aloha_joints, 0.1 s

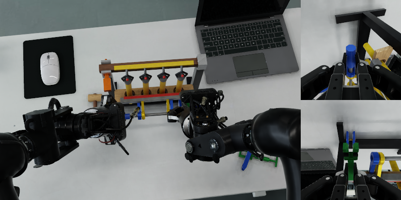R joints 104 2 -48 88 -4 -20 -30, 441 -83 146, 58 0 -82, 1 100 0, 11. L joints -90 18 38 -77 115 -5 -8, 431 107 133, 33 -37 -87, 93 -1 36, 16. Camera 93 54 1212, 33 -3 -94, -9 -100 0
[-1.574, 0.310, 0.668, -1.340, 2.008, -0.085, -0.138, 0.18, 1.815, 0.033, -0.836, 1.533, -0.065, -0.355, -0.518, 0.13]

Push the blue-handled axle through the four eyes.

[-1.574, 0.310, 0.668, -1.342, 2.008, -0.087, -0.136, 0.34, 1.815, 0.032, -0.836, 1.533, -0.065, -0.356, -0.516, 0.28]
